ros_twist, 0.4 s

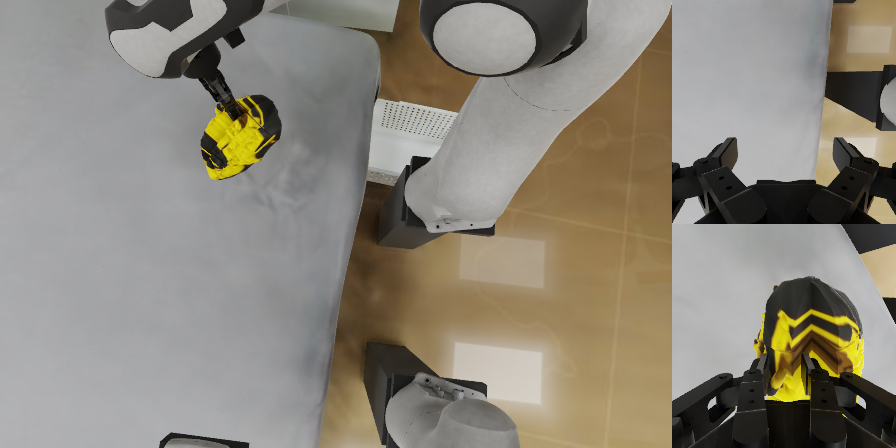R 456 -330 757, -22 24 -95, -64 70 32, 27. L 326 249 867, -3 -1 -100, -100 0 3, 85. Camera 208 -9 1455, 2 -16 -99, -99 -11 0

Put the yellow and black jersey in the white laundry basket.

right_twist: {linear: {x: -0.150, y: -0.201, z: -0.005}, angular: {x: -0.29, y: -0.22, z: -0.45}}
right_gripper: {position: 0.000}
left_twist: {linear: {x: 0.000, y: 0.000, z: 0.000}, angular: {x: 0.00, y: 0.00, z: 0.00}}
left_gripper: {position: 0.085}
